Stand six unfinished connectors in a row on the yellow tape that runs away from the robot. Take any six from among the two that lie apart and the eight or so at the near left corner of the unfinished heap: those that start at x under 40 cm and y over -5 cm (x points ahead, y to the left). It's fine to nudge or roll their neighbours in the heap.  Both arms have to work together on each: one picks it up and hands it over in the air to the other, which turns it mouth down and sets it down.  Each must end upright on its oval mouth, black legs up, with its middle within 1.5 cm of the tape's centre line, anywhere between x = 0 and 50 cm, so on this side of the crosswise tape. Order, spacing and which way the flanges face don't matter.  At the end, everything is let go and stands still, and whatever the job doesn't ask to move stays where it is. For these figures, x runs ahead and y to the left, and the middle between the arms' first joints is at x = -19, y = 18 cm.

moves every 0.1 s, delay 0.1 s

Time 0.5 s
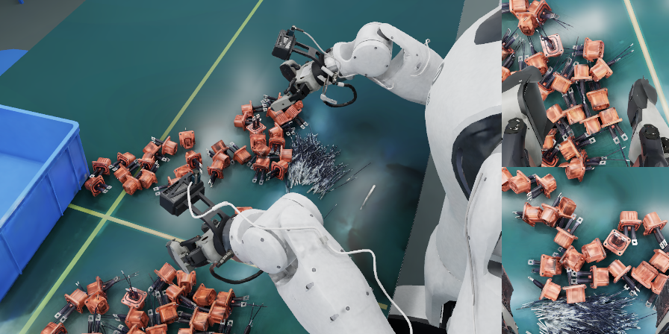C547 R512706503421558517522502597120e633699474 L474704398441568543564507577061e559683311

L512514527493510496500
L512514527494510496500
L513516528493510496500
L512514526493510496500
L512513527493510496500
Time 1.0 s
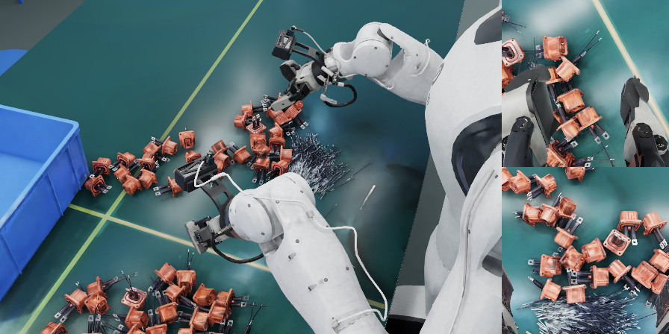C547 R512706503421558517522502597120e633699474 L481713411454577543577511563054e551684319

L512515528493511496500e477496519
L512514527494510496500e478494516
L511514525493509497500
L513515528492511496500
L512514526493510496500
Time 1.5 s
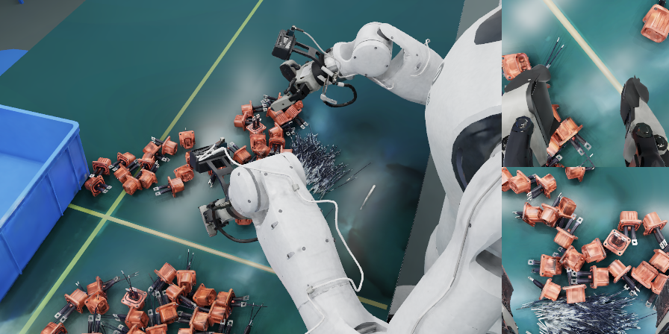C547 R512706503421558517522502597120e633699474 L487720424468585541588511546054e541682329

L511514526494509496500
L513517527493510496500e480490525
L512516526493510496500e479488524
L507514521493509498500
L507512519494509497500
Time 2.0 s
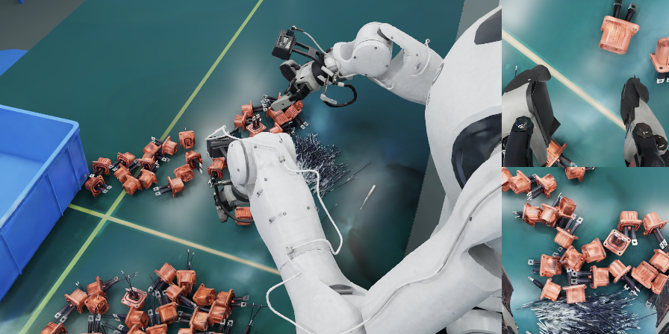C547 R512706503421558517522502597120e633699474 L493729437481592535595509529054e534680342

L507512515495507497500
L504509512496505498500e488489514
L503506508497504499500e487488508
L500504506496505499500
L500505505496506498500
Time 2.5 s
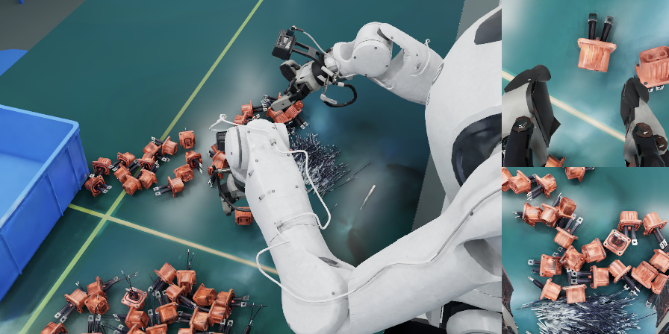C547 R512706503421558517522502597120e633699474 L496733443489595529598506518054e529676350

L501506505496506498500
L501506504496505498500e489487511
L502505504496505498500e488485510
L498503502495507499500
L498504501494509497500
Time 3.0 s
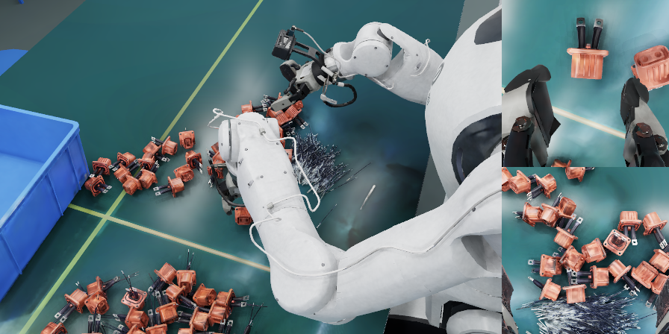C547 R512706503421558517522502597120e633699474 L498736445496597523600503507054e525671356

L499502501496505498500
L498500500e496494504
Le496495500
L498500499
hold
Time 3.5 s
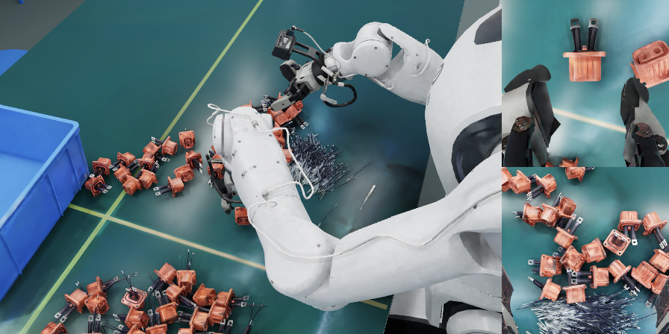C547 R512706503421558517522502597120e633699474 L498737446499598519600501500054e523668360

hold
hold
L499507502498500499500
L499514503496499499500
L501521505497499499500
L500525505
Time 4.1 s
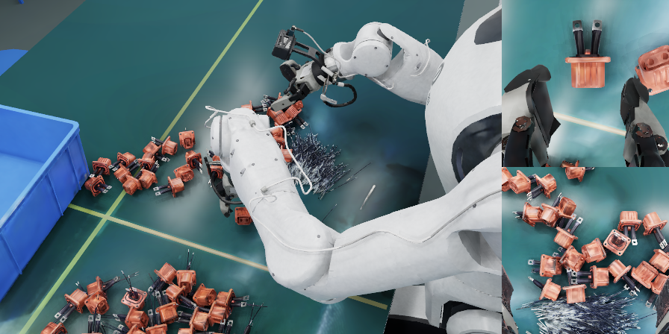C547 R512706503421558517522502597120e633699474 L497741446500599516600500502054e524668363

L500521503e501497510
L502517501e499496507
L500509501
L500504501
L501501501500500500471
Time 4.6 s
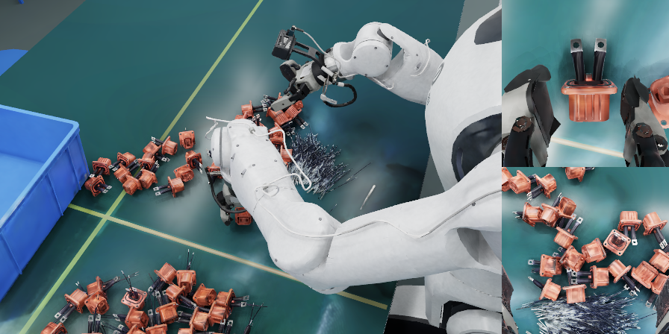C547 R512706503421558517522502597120e633699474 L497749447500599516600499502054e525667367

L501500501500500500471
L501500501500500500481
L501500501500500500483
L501500501500500500483
L500500500500500500483
R500501497497498499460 L500492500
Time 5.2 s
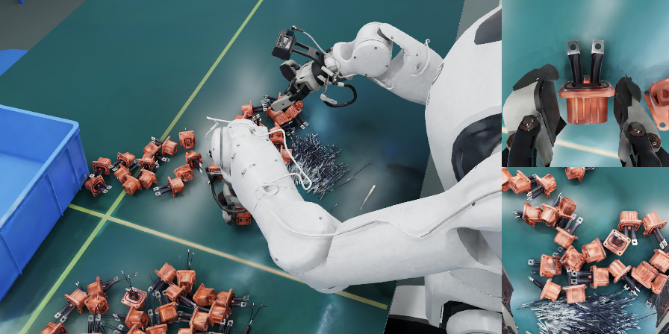C547 R512706503421558517522502597120e632699475 L497749448500599516600499502042e524667366

R500502494493495498460 L500484500
R499504491490493496460 L500475500505501501490
R499506487489492495464 L500470501509501502490
R498507482488491496476 L503473500514500503490
R498508480487491496490 L506478502518501503490e496503457
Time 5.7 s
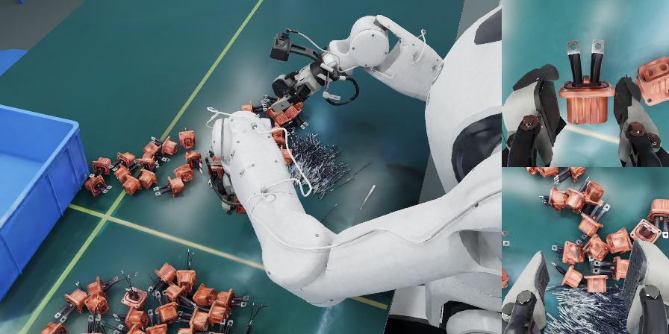C547 R512709496424564498511516598059e629699477 L497739448498597525600502501042e523667359

R498510479487492495500e493497514 L508485500518501503490e501505457
R497509478488492496500e494496517 L509490500518501503490
R498510478488491495500 L511493501518502503490
R499511477488490495500 L509494499518501503490
R498510478488491496500e493495517 L510495500518501503490
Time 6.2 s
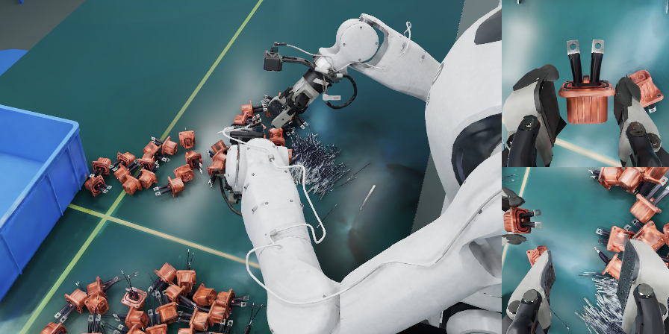C547 R512713484432567470498539592053e625698482 L500731451493583556600508501042e524670340

R498510476487491495500e494493521 L510496499517501503490
R499511476488491494500 L510495499517501503490
R498510474488491495500 L509495499518500503490
R498507473489491496500e491495513 L508497499516500502490
R498505476490493497500e494492518 L508499499513501501490
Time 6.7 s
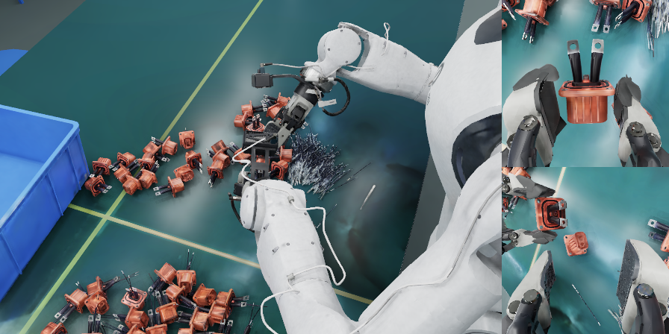C547 R511718470444562444487560579053e620696487 L504727452489559580599515503042e531674327

R499505484493495497500 L505498499510500501490
R500504490496497498500 L502501498505500501490
R499501491496496498500e496493514 L502500498506500501490
R500499489494495498500e495491518 L502498499508500501490
R500501493496496498500 L503501498507500501490
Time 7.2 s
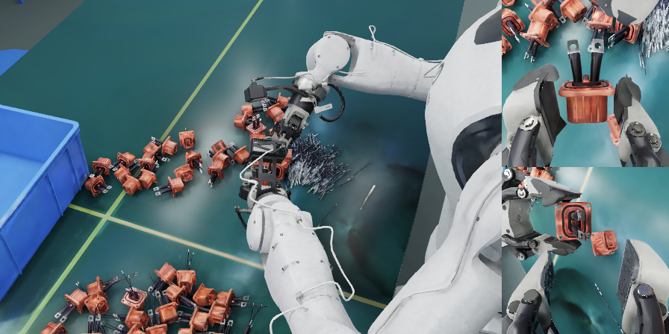C547 R511719462452556432483570570053e618693493 L507725453489545589599517504042e535675323

R500501493496497498500 L502501498506500501490
R500500493496497498500 L502501498505500501490
R499500493495496498500e493492514 L501502498507500501490
R499499492494495498500e492489518 L501501499509500501490
R500501497496496498500 L501503499506500501490
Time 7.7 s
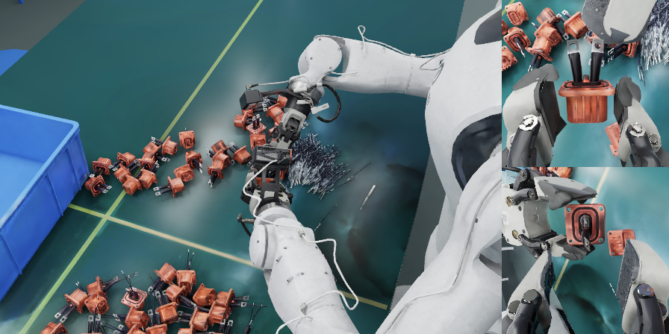C547 R511719458459551424482577562053e615691496 L507724452488532594598519506042e537677322

L502503499
L501502499
hold
hold
R496503495504500501500
R492506490507500502500
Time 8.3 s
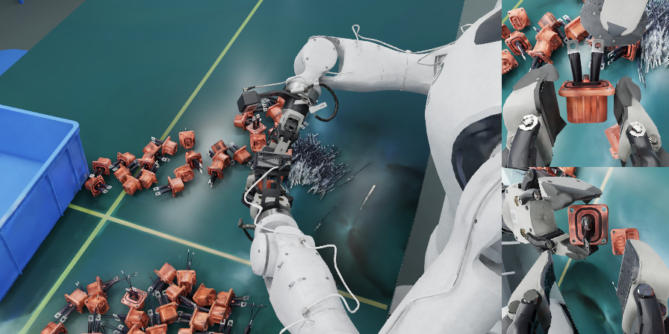C547 R511720458461551423481578560053e613690499 L508725452488528595598519506042e538677322

R490507483505499502500
R489510480503499501500e490498500
R491510484e492497502
R495508490
R497505495
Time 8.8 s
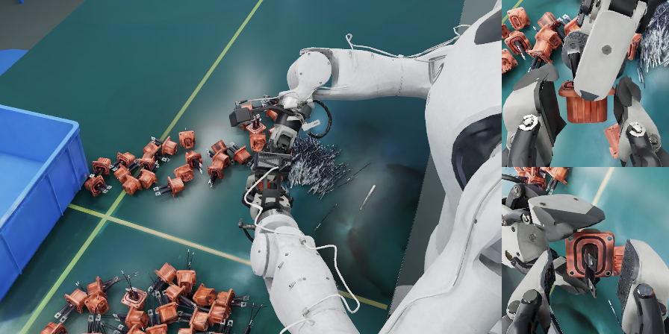C547 R506724450461555426479573565053e610690498 L508725452488528595598519506042e538678322

R498503496
R498501499500500500471
R499500500500500500471
R499500501500500500482
R500499500500500500484
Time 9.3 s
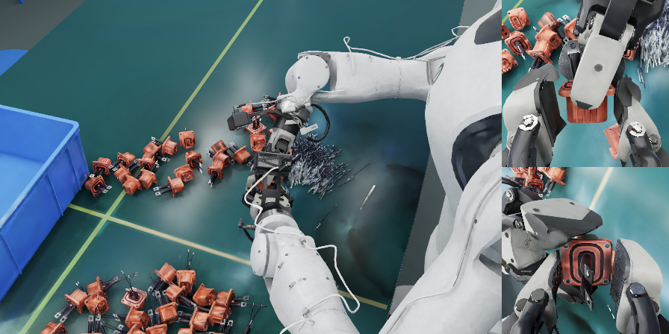C547 R506725449461555426479573565040e609690497 L508725452488528595598519506042e538678322

R500499500500500500484
R500500500500500500484
L500500500500500500514
L500500500500500500513
L500500500500500500510
hold
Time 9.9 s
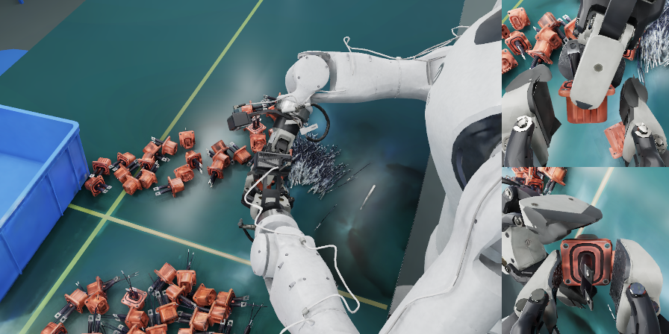C547 R506725449461555426479573565040e608690497 L508725452488528595598519507053e538677322

hold
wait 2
R499501501504499501490 L501498495498497498500
R499503503508497501490 L501496491496495497500
R502504500513495501490 L498492480494493495500
R505505498515495501490 L494490472492492494500
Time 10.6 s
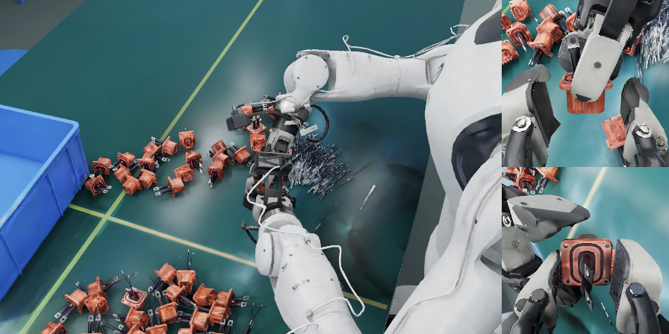C547 R506726450463561430477567571040e608689498 L508724449484533593598516511054e539676319

R510503490513495501490e500494510 L488491468493493496500
R513503486511495501490e502495509 L485491469495494497500
R513504485510495501490 L482493468495494496500
R509502489507497501490 L488495478497496497500
R511502484507497501490 L486495479496496498500
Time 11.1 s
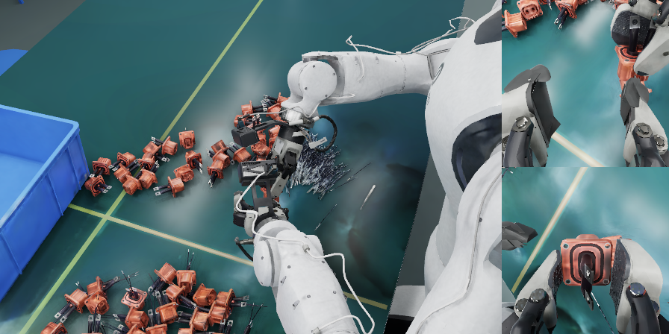C547 R510728445466574441470551581040e607687501 L501720434477543587597510521054e540669307

R515503477509496501490 L483495474495495497500
R520504469510495500490 L476493470495494497500
R514502479506497500490 L485495481497497498500
R512503477506497500490e494498501 L486494485496497498500
R513507473509497501490e490499498 L484493484495495497500
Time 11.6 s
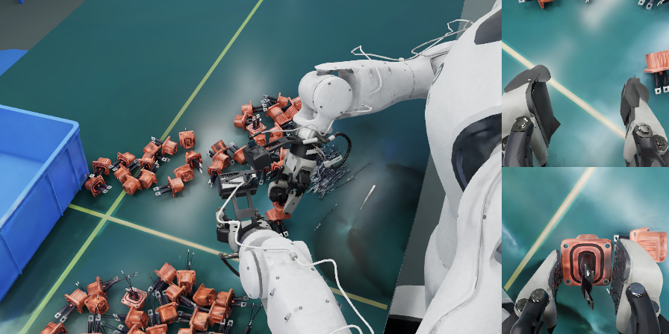C547 R517729435468581451466538586040e606688499 L494719423473551582596506528054e540663301

R516506465510494501490 L479491481495494497500e501493494
R511503476506496500490 L486494488497497498500
R507506477506496501490 L487495488497496498500
R507512475509497501490 L486497485495495497500
R510514469508496500490e480499488 L483494486495495497500
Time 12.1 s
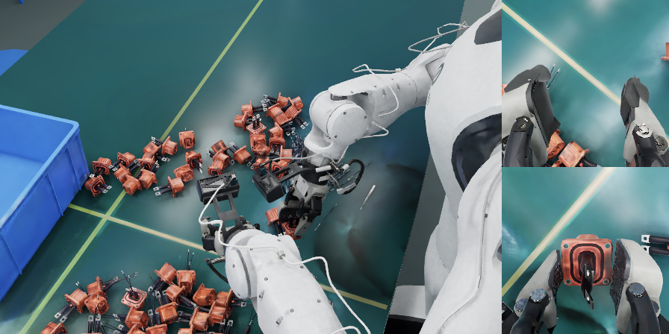C547 R522733423469587462461524589040e601688496 L487717415470559575594503535054e540660299

R507510478506497500490e482496494 L487493491497496498500
R501510487507497501490 L488494492497496498500
R500511489508497501490 L490496491496496498500
R501511489507497500490 L490494492497496498500
R501509491506497500490 L492495494497497498500
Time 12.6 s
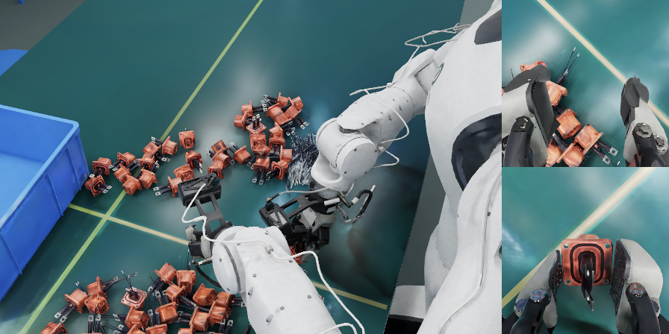C547 R524738413470591472456512589040e593688491 L481715410467565569591501542054e539658299

R500508494505498500490e485493498 L493496495498498499500
R500506495503499500490e486492502 L494496497499498500500
R498505498504498501490 L495498496498497499500
R498506498505498501490 L495497496497497498500
R499507498506498500490 L496496498497497498500
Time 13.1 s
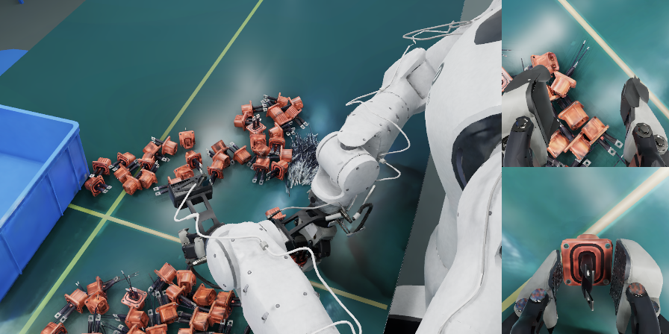C547 R524742410470593478453505588040e587686489 L478715407466569564589500546054e538657299

R499507498505498500490 L496496499498498499500
R499504498e489493500 L498497501
Re492494502 L499498501
R497500502
R499501502
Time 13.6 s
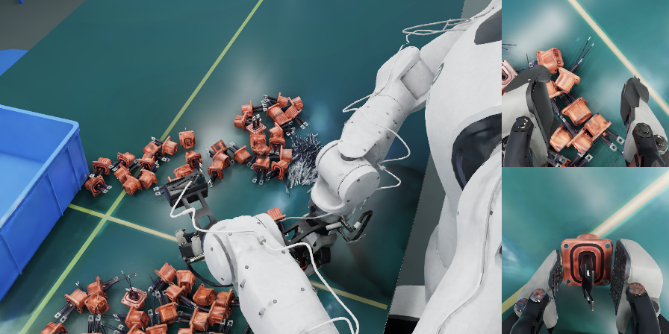C547 R524744409471594482451501587040e583684487 L477714407466571562588500548054e537657299

R499501501
hold
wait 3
R501503499500500500507
R502505499499500500500
R502508498
